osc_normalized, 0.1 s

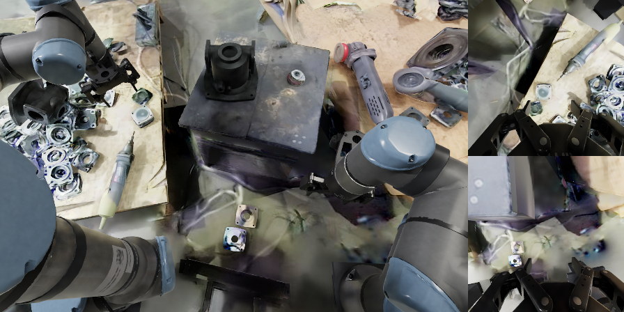R 230 -214 263, 0 0 -100, -21 -98 0, 88. L 505 365 283, 0 0 -100, -64 77 0, 88. Camera 72 -1 871, 40 4 -92, 4 -100 -2

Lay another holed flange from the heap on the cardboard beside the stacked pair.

[-0.021, 0.167, -0.107, 0.000, 0.007, 0.016, -1.00, 0.000, 0.000, 0.000, 0.000, 0.000, 0.000, -1.00]
